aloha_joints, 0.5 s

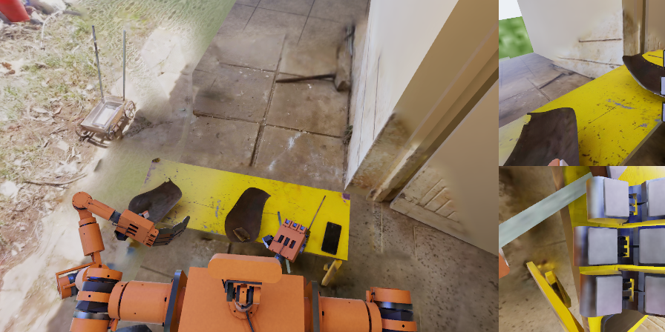R joints 103 -105 -143 -60 -98 81 86, 399 -170 1, 1 -11 -99, -22 97 -11, 0, tips -143 -66 112, -99 -61 97, -71 -83 98, -52 -108 87. L joints -96 -54 -118 86 -106 -135 -21, 401 426 170, 93 -1 -36, 12 -94 31, 121, tips -132 38 143, -217 178 106, -191 209 105, -162 233 93. Camera -133 -17 1412, 55 4 -83, 8 -100 1
[-1.683, -0.938, -2.053, 1.497, -1.842, -2.360, -0.362, 1.00, -0.132, 0.038, 0.143, -0.217, 0.178, 0.106, -0.191, 0.209, 0.105, -0.162, 0.233, 0.093, 1.799, -1.825, -2.492, -1.052, -1.713, 1.421, 1.505, 0.00, -0.143, -0.066, 0.112, -0.099, -0.061, 0.097, -0.071, -0.083, 0.098, -0.052, -0.108, 0.087]

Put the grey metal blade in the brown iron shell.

[-1.683, -0.938, -2.053, 1.497, -1.842, -2.360, -0.362, 1.00, -0.132, 0.038, 0.143, -0.217, 0.178, 0.106, -0.191, 0.208, 0.105, -0.161, 0.233, 0.093, 1.768, -1.816, -2.480, -1.147, -1.714, 1.407, 1.435, 0.33, -0.138, -0.059, 0.123, -0.122, -0.085, 0.122, -0.099, -0.111, 0.123, -0.078, -0.137, 0.110]
